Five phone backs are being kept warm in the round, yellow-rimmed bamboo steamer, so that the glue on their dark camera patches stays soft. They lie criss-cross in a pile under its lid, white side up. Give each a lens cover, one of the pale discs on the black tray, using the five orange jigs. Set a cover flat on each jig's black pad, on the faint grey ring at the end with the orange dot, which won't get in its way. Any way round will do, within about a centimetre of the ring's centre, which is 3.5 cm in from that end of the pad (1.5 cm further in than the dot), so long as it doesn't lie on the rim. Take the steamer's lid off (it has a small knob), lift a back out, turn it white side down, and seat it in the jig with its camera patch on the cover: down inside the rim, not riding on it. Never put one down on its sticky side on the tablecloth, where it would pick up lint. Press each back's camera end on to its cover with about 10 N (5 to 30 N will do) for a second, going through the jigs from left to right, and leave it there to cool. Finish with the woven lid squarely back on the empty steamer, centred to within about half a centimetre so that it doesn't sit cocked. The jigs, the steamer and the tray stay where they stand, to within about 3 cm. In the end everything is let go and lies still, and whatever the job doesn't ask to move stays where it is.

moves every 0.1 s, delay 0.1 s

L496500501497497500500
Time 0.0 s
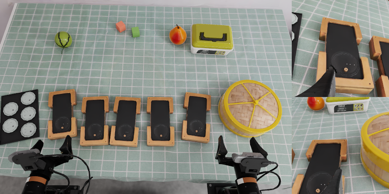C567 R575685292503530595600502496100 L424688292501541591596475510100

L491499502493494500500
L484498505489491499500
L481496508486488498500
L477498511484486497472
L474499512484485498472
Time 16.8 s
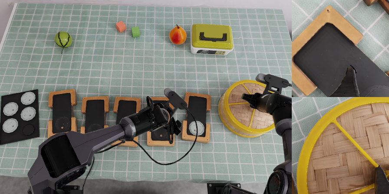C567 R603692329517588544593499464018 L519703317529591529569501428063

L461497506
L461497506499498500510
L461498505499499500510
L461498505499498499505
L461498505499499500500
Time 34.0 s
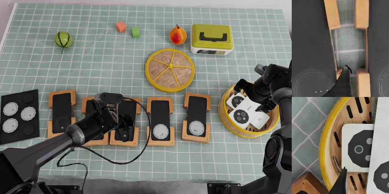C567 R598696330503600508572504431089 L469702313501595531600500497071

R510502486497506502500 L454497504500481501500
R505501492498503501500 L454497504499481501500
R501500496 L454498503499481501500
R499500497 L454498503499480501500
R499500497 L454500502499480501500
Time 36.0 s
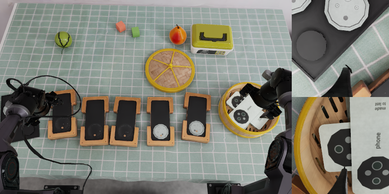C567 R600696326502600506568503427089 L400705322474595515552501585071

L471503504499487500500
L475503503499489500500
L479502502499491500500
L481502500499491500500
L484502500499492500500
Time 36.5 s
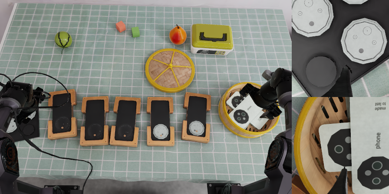C567 R600696326502600506568503427089 L389707324471595511537500593071

L488502499498493500500
L490501499498494500500
L490501499498495500500
L489501499498495500500
L490502499499495500500
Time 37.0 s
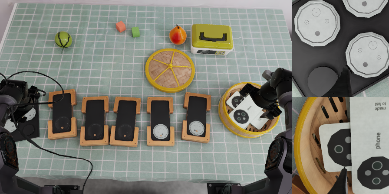C567 R600696326502600506568503427089 L384707325471595509530500595071

L491501498499495500500
L494501498499496500500
L496500499
L498500499
L498500499
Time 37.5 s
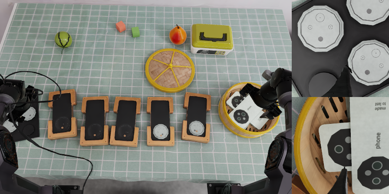C567 R600696326502600506568503427089 L383708325470595509527500596071

L498500498
L499501498
L499500498
hold
hold
hold
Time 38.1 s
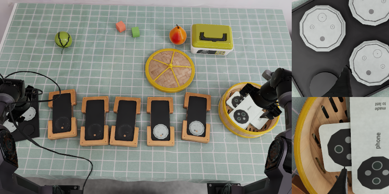C567 R600696326502600506568503427089 L382708324470595507526501597071

hold
R498506498498500501500 L498507500
R495511496496500501500 L496515500
R492519493495500502500 L495518501
R490526492493500502500 L496519500
R492528495495500502500 L498516500
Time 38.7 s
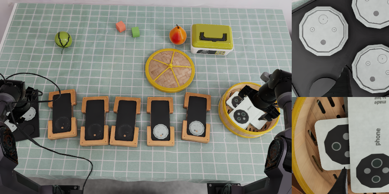C567 R599699324501600501568501427089 L381711324470595506525502597071

R496526499 L500513500
R500520503 L501511500
R501516504 L501511500
R501513504 L501508499
R501512503 L502506499
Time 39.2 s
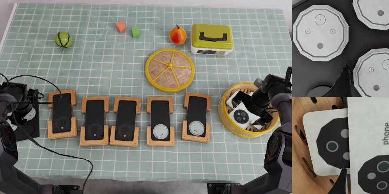C567 R597707323499600498568499427089 L380716324470595506525502597071

R501511503 L502504499
R501511503 L502503499
R501509503 L502503499
R501507503 L502503499
R501505503 L501502499501501500469
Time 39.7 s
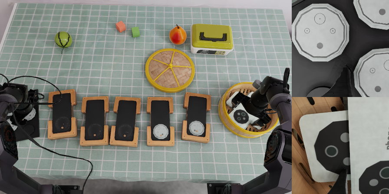C567 R597709323499600498568499426089 L380716324470595506525502597071

R501505503 L501501500501501500469
R501505503 L501500500501500500482
R501505503 L500499501501500500489
R501505502 L500499501501500500489
R501504503 L500499501501500500489
R501504502
R501504502
R501504502500500499473 L500491501
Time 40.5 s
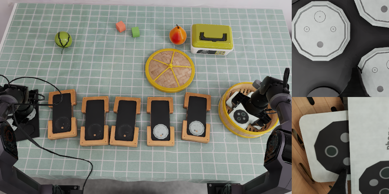C567 R597709323499600498568499426089 L381717324470595507526501597053

R501504503500500499473 L500484501
R500504502500500500484 L502472500500501500490
R500504501500500500490 L504464499499503500490
R501504501500500500490 L517468497499510500490
R501504501500500500490 L530477495499516500490
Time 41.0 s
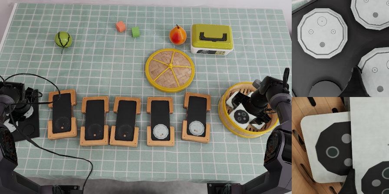C567 R597709323499600499568499426073 L381708324470595509528500596053

R500504501 L540488494499522500490
R500504501 L544496492498524499490
R500504501 L545498492499525499490
R501504501 L545498494500525500490
R501504501 L545497495500525500490
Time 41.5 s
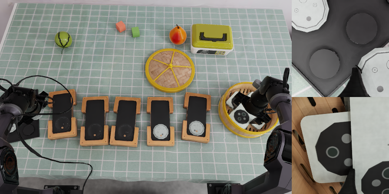C567 R597709323499600499568499426073 L397706320474595517557501582053

R501504501 L544497495500525500490
R500504501 L544497495500525500490
R500504501 L544498494500525500490
R500504501 L545498494500525500490
R500504501 L545498493500525499490
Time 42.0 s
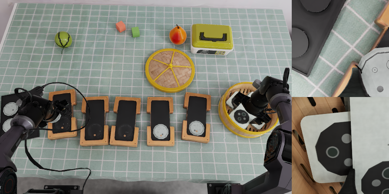C567 R597709323499600499568499426073 L413705318480595524579502561053

R501504501 L545498493500525499490
R501504501 L545498493500525499490
R500504501 L544498493500525500490
R500504501 L544498493500524500490
R500504501 L545498493500524500490
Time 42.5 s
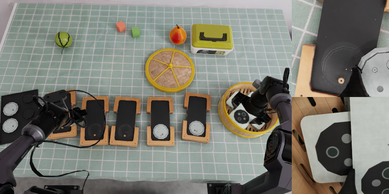C567 R597709323499600499568499426073 L430705315489595529595502530053

R501504501 L545498493500525500490
R501504501 L545498492499525499490
R501504501 L545498492499525499490
R500504501 L545498492499525499490
R500504501 L546498493500525500490
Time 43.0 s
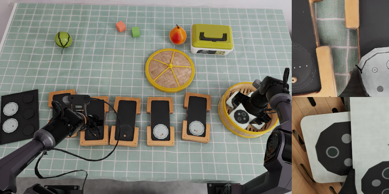C567 R597709323499600499568499426073 L449705312501595530600502493053

R500504501 L546498494500525500490
R501504501 L546499494500525500490
R501504501 L546499494500524500490
R501504501 L543499495499523499490
R500504501 L533499496499517499490
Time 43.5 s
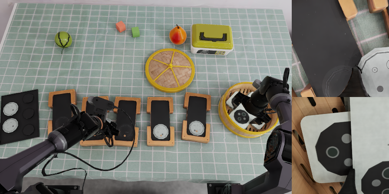C567 R597709323499600499568499426073 L465705309510595528592502461053

R500504501 L528499496499515499490
R500504501 L525499496500513500490
R500504501 L524499497500512500490
R501504501 L521499498500510500490
R501504501 L517499498499508500490
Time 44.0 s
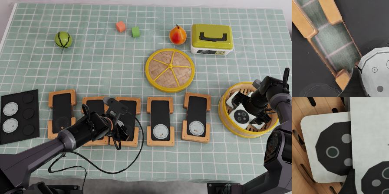C567 R597709323499600499568499426073 L474705308515595526584502446053

R501504501 L515499498499507499490
R500504501 L514499498499506499490
R500504501 L514500498499506500490
R500504501 L515500498500506500490
R501504501 L514499498500506500490
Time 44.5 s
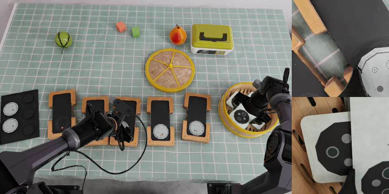C567 R597709323499600499568499426073 L477705307516596525580501441053

R501504501 L510499498500504500490
R500504501 L507499500499503500490
R500504501 L506499500
R500504501 L506499500
R501504501 L504500499
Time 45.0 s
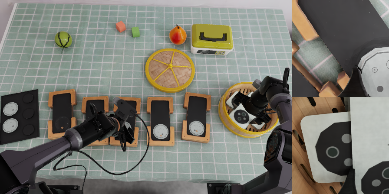C567 R597709323499600499568499426073 L479705307518595524578501438053

R501504501 L503500499
R501504501 L501500498
R500504501
R500504501
R500504501
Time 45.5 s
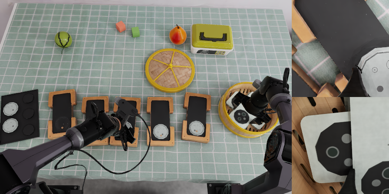C567 R597709323499600499568499426073 L480705307517596523578501437053

R501504501
R501504501
R500504501 L500505500501500499490
R500504501 L501511499
R500504501 L501513499
R501504501 L500514499
R501504501 L499511500
R501504501 L498510500
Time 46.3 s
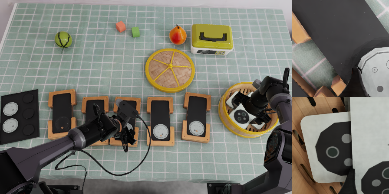C567 R597709323499600499568499426073 L481708306518596523577500437053

R500504501 L498510500
R500504501 L498510500
R500504501 L498507500
R500504501 L498505500
R501504501 L498503500
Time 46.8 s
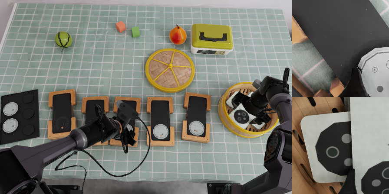C567 R597709323499600499568499426073 L481711306519596523577500437053

R501504501 L498503500
R501504501 L498503500501500500514
R500504501 L498503500501500500511
R500504501 L499502500501500500506
R500504501
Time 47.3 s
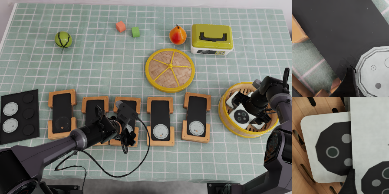C567 R597709323499600499568499426073 L480711306519595524577501437063

R501504501
R501504501
R500504501
R500504501
R501504501 L500492500
R501504501 L500484500
R500504501 L489480501499499501500
R500504501 L479477502499498502500
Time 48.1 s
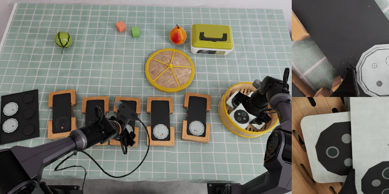C567 R597709323499600499568499426073 L479710306517596524577502437062

R500504501 L468483503499497503500
R501504501 L460489503498497503500
R501504501 L456495502497497503500
R501504501 L454498500497497503500
R500504501 L455498499497497503500
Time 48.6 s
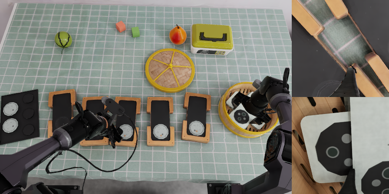C567 R597709323499600499568499426073 L464706308512597522580504440062

R500504501 L456497499497498503500
R500504501 L456497499496498502510
R501504501 L456498499496498501510
R501504501 L456498498496498500505
R501504501 L457498498497498500500
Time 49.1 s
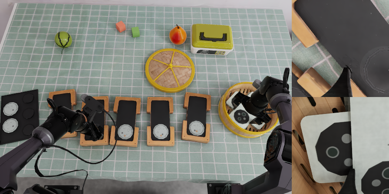C567 R597709323499600499568499426073 L446706309508598518582504443072

R500504501 L457498498497499500500
R500504501 L458498498497499499500
R500504501 L458498498497499499500
R501504501 L459497498498499498500
R501504501 L459497499
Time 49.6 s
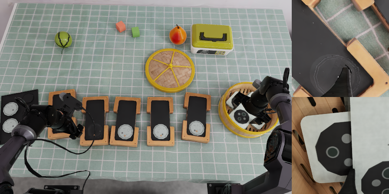C567 R597709323499600499568499426073 L428707309507599515584502445072

R500504501 L459497501499500497500
R500504501 L459497502499500497500
R500504501 L459498502499499497500
R501504501 L459499502499499497500
R501504501 L459499502500499496500
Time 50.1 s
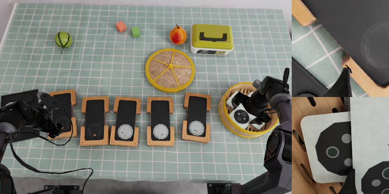C567 R597709323499600499568499426073 L410707309508599514585500447072

R500504501 L460499502501500496500
R500504501 L460498502501500496500
R500504501 L460498502502500496500
R501504501 L459498502503500496500
R501504501 L459498502503500496500
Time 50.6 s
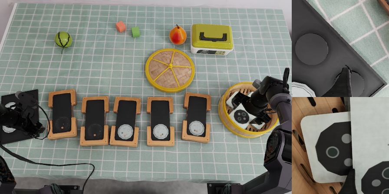C567 R597709323499600499568499426073 L394707310511598515586498449072

R501504501 L460498502504500496500
R500504501 L460498502504500497500
R500504501 L464498502504500497500
R500504501 L474498502504500497500
R501504501 L479497502504500497500
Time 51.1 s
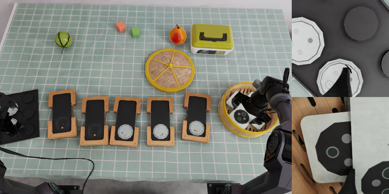C567 R597709323499600499568499426073 L375708311513597520586499450072

R501504501 L482497502503500498500
R500504501 L483497502503500498500
R500504501 L486497501503500498500
R500504501 L490497501503500498500
R501504501 L492497501502500498500
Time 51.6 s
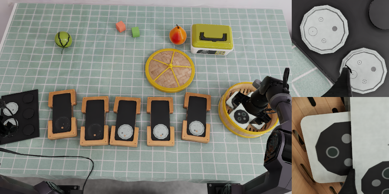C567 R597709323499600499568499426073 L369708311514596523587500450072

R501504501 L492497502502500498500
R500504501 L492497502502500498500
R500504501 L492497501503500498500
R500504501 L493496501503500498500
R501504501 L496496501
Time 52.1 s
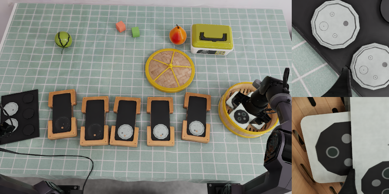C567 R597709323499600499568499426073 L365709312514596524587500450072

R501504501 L498496501
R501504501 L500497501
R500504501 L500497501
R500504501 L500496501
R500504501 L500496501
